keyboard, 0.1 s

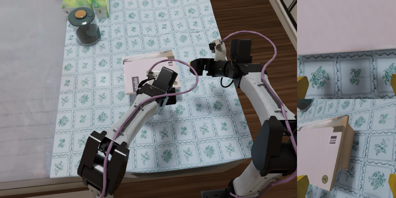R 194 693 491, -53 63 56, 85 43 31, 94. L 13 761 392, -1 87 49, 100 -3 9, 94. Camera 874, -2 89 45, 100 2 0

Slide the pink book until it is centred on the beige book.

L> f1 s1
